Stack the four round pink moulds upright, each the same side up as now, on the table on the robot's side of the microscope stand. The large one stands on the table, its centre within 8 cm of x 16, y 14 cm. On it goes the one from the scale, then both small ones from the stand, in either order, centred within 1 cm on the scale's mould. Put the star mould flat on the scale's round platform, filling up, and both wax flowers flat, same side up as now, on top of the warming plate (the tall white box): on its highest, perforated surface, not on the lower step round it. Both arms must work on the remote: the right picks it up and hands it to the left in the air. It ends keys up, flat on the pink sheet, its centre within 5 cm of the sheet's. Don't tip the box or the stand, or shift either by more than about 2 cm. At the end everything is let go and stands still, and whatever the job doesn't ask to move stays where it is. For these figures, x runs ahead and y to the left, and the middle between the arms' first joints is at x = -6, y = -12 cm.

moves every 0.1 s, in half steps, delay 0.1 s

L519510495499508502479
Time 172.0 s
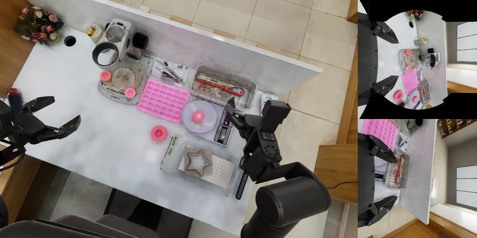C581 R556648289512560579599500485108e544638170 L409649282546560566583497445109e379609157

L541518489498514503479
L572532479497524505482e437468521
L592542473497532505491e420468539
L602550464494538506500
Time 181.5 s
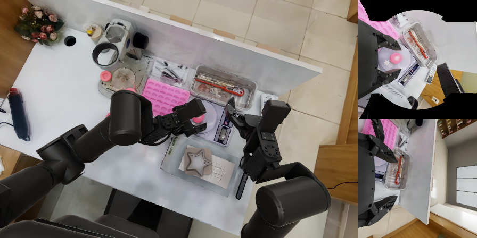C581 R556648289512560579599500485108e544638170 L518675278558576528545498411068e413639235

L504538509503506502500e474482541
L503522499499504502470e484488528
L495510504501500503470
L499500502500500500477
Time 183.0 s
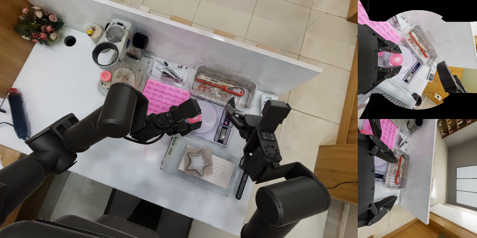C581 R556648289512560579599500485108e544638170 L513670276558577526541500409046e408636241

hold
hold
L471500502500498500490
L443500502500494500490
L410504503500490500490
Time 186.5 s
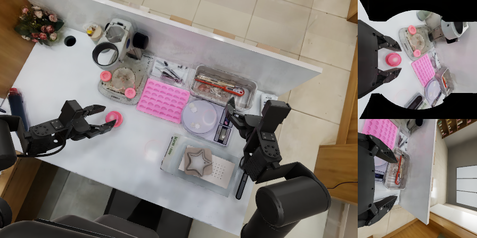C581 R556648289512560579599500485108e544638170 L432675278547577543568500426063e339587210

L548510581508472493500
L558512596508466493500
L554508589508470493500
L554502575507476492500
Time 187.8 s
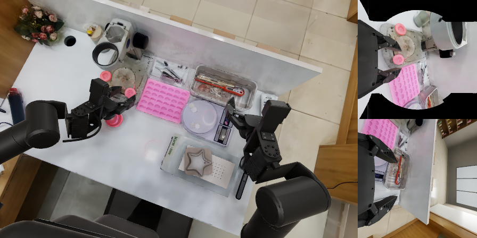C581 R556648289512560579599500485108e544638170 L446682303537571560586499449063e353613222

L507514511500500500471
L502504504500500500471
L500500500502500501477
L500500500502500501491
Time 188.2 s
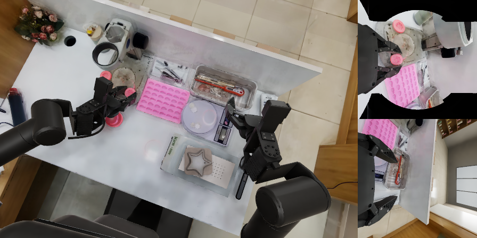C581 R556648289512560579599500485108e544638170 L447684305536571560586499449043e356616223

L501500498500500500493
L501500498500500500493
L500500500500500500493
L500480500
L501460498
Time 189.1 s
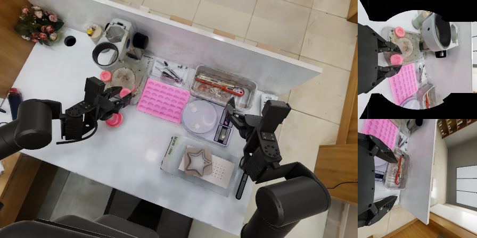C581 R556648289512560579599500485108e544638170 L444674300536571561586500449042e351610222

Le503506495
hold
hold
hold
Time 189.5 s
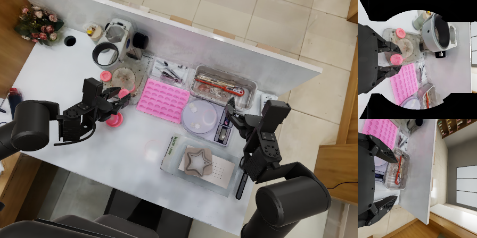C581 R556648289512560579599500485108e544638170 L444673300536571561586500449042e349608220

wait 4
L485498475
L469498450500502500490
L450504415497506501490
L437506397496508502490
L446524406496506502504e471430426
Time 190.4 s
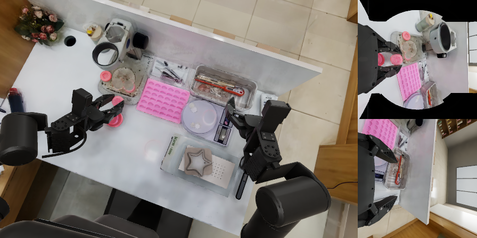C581 R556648289512560579599500485108e544638170 L437671289538569561585500447041e344598214

L457536427e490464429
L474538462497500501490
L489534487
L497520498497500501520
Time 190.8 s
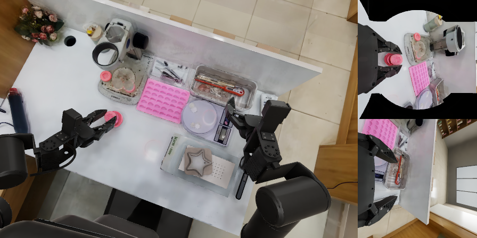C581 R556648289512560579599500485108e544638170 L430677278539570559583500444041e340590203

L500506500498500499520
L500502500500500500516
L499502502502500501507
L499486502
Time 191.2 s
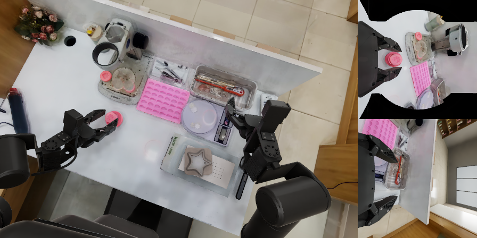C581 R556648289512560579599500485108e544638170 L431678277540571558583499444058e340590204

L497470501
L500464500
L498466499
L500480500
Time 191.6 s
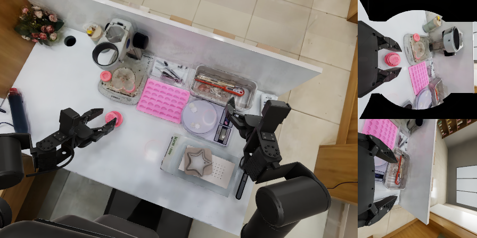C581 R556648289512560579599500485108e544638170 L430673277540571559583500444060e340588203

L499494502
hold
hold
L491502523500498500506
L485504547500498500506
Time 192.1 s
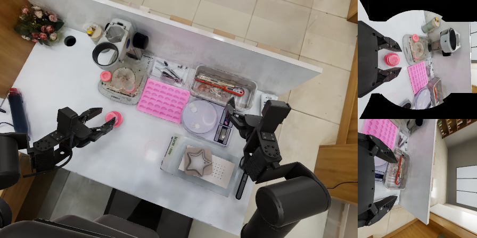C581 R556648289512560579599500485108e544638170 L430671278540571559583499445060e340587203

L474506580502496501505
L468508599
L465510609502498501500
L464514611502496501500
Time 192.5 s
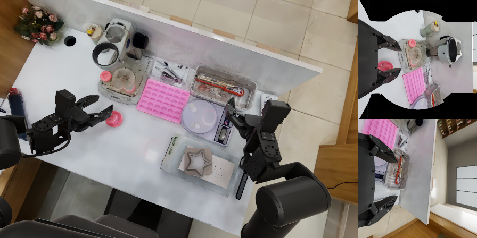C581 R556648289512560579599500485108e544638170 L426673293539571559584499446065e340589211

L466516607
L469516602502496501500
L473512582e513516542
L480508562e511520525
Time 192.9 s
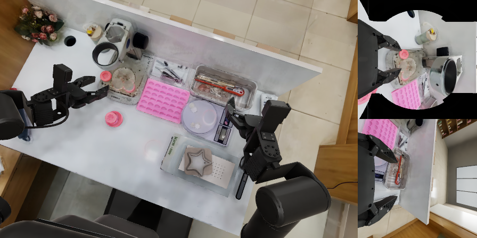C581 R556648289512560579599500485108e544638170 L419677312537571560586499448065e341589223

L490504533
L495502513
hold
hold
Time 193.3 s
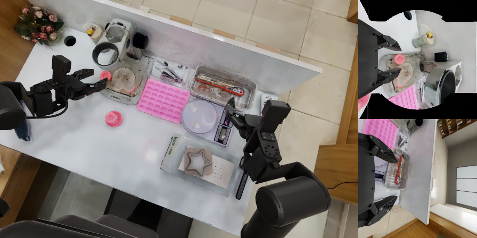C581 R556648289512560579599500485108e544638170 L417677318537571560586499449065e342592226

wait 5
L506516510
L513532521
L515532522
L515524522
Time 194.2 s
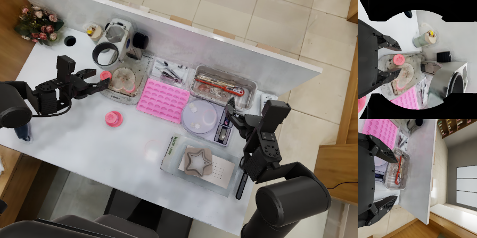C581 R556648289512560579599500485108e544638170 L418681320536571560586500448065e344595227

L508512514500498500471
L504504505500498500471
L502500501500500500478
L501500498500500500491
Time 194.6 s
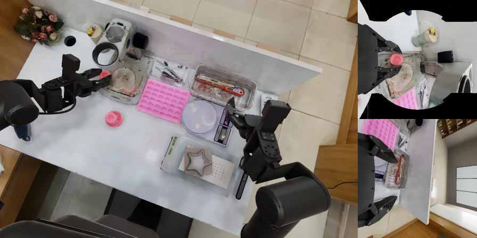C581 R556648289512560579599500485108e544638170 L420684323536571560586500449045e346600228

L501500498500500500493
L498500499500500500493
L498500499500500500493
L500480500
L500460500
L489440482
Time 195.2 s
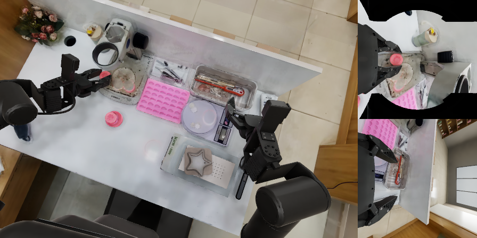C581 R556648289512560579599500485108e544638170 L420682323536571560586499449044e345598228

L476436461
L482466467e480458475
L494496483e496496484
L499502495
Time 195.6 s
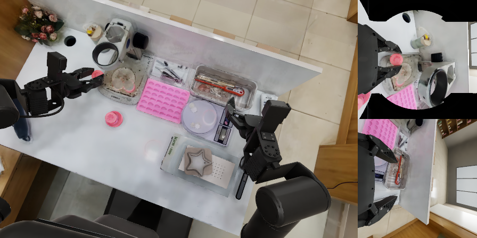C581 R556648289512560579599500485108e544638170 L417673318536571561586500449044e341588226

hold
hold
hold
hold
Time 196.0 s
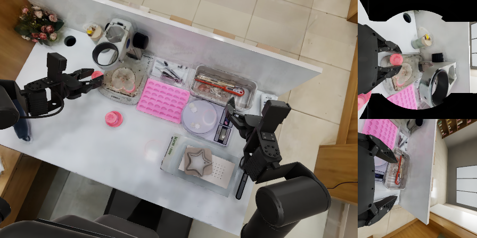C581 R556648289512560579599500485108e544638170 L417673318536571560586500449044e341588225

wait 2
L509498477
L516496456
L526494423500504500490
L531492407
L533494395498504499490
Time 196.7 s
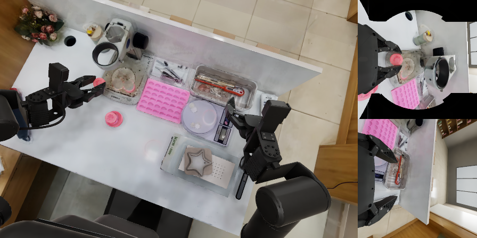C581 R556648289512560579599500485108e544638170 L420671308537570561585501448044e340589218

L536494394
L534494393498504499490
L537494392
L527512418
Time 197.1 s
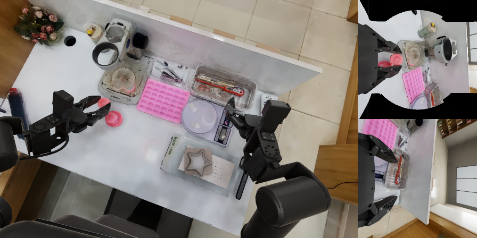C581 R556648289512560579599500485108e544638170 L427670287538570560584501445044e340589205

L520530445
L508534475
L502530489
L500514500500502500519
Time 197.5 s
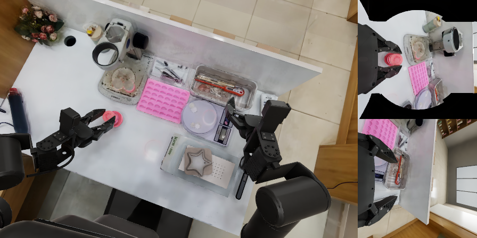C581 R556648289512560579599500485108e544638170 L430674278539571559584500445044e340590201

L500506500498502499519
L499500502500500500516e503504495
L499500502499500502507e503506495
L500484500
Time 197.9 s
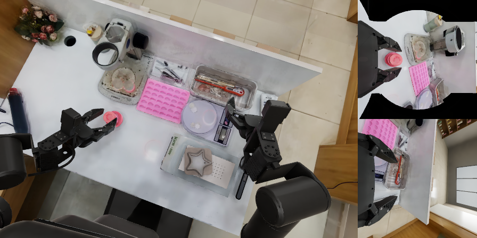C581 R556648289512560579599500485108e544638170 L430676277539571558583500444061e341590201

L502468504
L501464503
L499466502
L497480501
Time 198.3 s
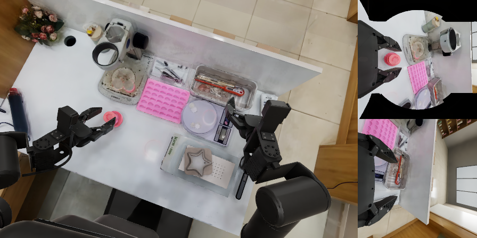C581 R556648289512560579599500485108e544638170 L431670278539571558583499444062e340589200

L497492501
hold
hold
hold
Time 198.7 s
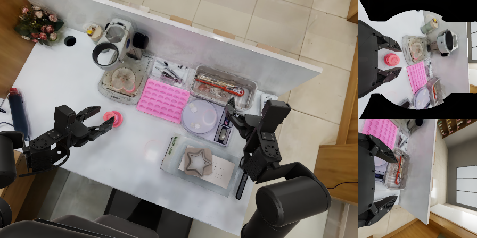C581 R556648289512560579599500485108e544638171 L430668278539571558583500444062e340588199

hold
R478502501490498501460
R458502501479494500460
R435496513472490500460
R430512505459490499460e585450600
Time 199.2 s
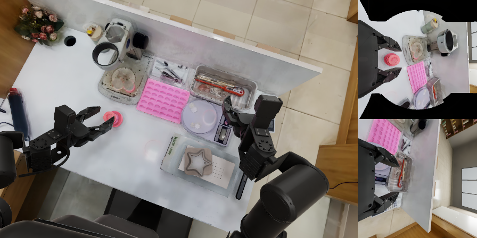C581 R549649288509566574599500488079e545637178 L430668278539571558583500444062e340588199

R412526504449486500473e602428608
R406540499441486498483e631390613
R414562492433486496493e622374620
R435576488436486491500e579382620
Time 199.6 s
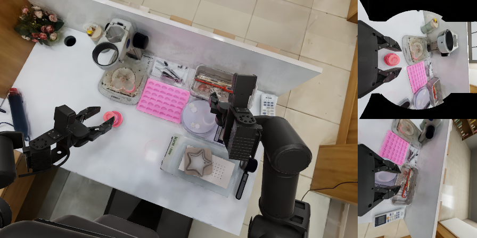C581 R534651291501579561600502495047e558628191 L430668278539571558583500444062e340588199

R445578496445488491500e523410615
R447570504456488493500
R441564505459488495500
R439562506460488497500e438456598
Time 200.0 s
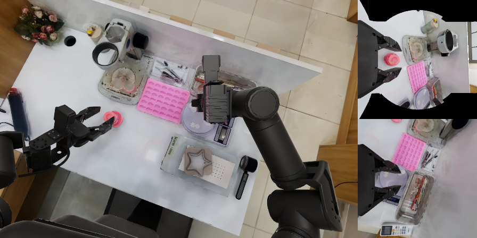C581 R519668288500598521600499505045e564611215 L430668278539571558583500444062e340588199

R454546508469490498500
R470532508478492499500
R484516504488496500500
R496504502e497484512
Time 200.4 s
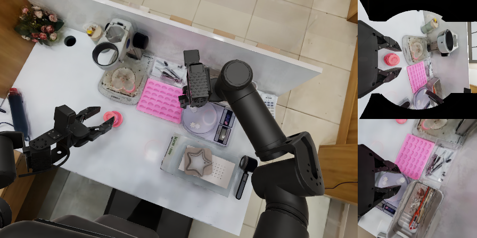C581 R510677289499600501599501512045e553605230 L430668278539571558583500444062e340588199

Re507486504
R505498503
hold
hold
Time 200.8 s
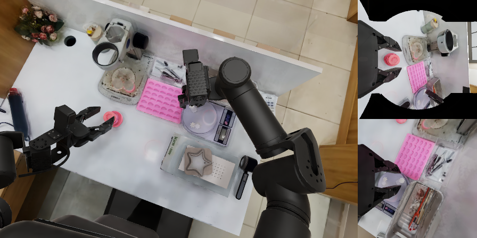C581 R510677289500600500599500512045e552603231 L430668278539571558583500444062e340588199

hold
R500516500500500500495
R502534501500502500495
R501538498
R499532497e503488506
R497518498500500500471e508482507
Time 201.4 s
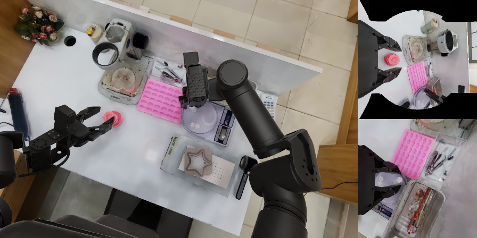C581 R510683289499600500599501511041e551604231 L430668278539571558583500444062e340588199

R511504502500498496472
R505502499499498497479
R500504496500500500492
R500504496500500500493
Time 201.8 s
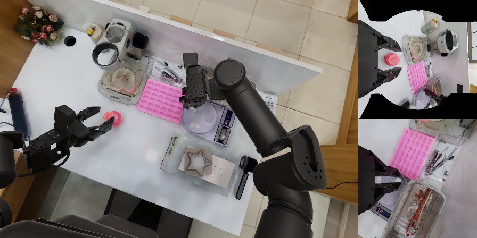C581 R510684290500600500599500511020e552602232 L430668278539571558583500444062e340588199

R500504496500500500493
R500504496
R500482496
R500458496
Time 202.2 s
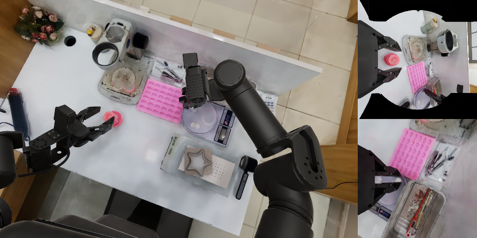C581 R510683289500600500599500511020e553601232 L430668278539571558583500444062e340588199

R502444501
R504444505e523452511
R504468505e517460510
R510486506
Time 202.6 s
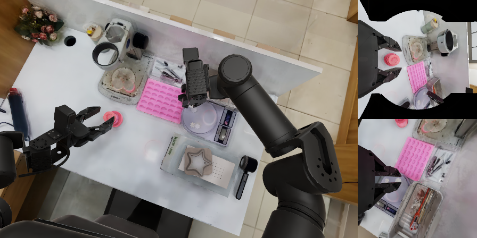C581 R509674289499600500599501511020e556597232 L430668278539571558583500444062e340588199

hold
hold
hold
R506482478500498500490
R511464460500494500490
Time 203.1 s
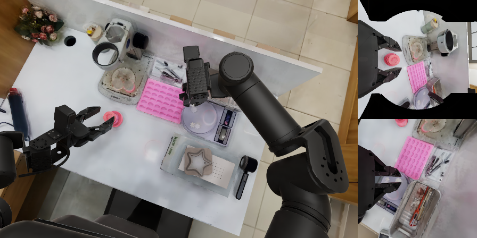C581 R510672289500600500599500512021e558594232 L430668278539571558583500444062e340588199

R523444437500492500490e566458466
R526428423500490500490e577440459
R537418417502488497490
R533418415502488497490
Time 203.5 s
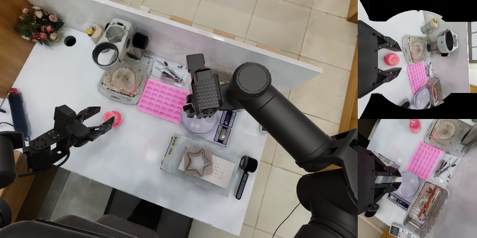C581 R514660275499600499599501517020e570587225 L430668278539571558583500444062e340588199

R530420413501490498490
R530422413503490499490e557428441
R534436406503488499490e555426430
R540446399501488498490
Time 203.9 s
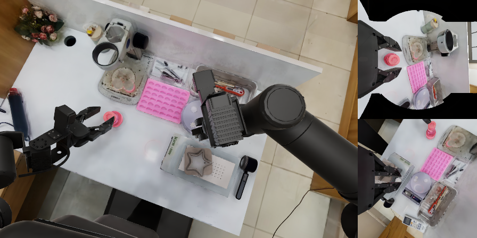C581 R518647259499600499597501524020e581578215 L430668278539571558583500444062e340588199

R538480390501488498490
R538506388501488498490
R533528387500488500490e530486400
R531542391499490502490e523488397
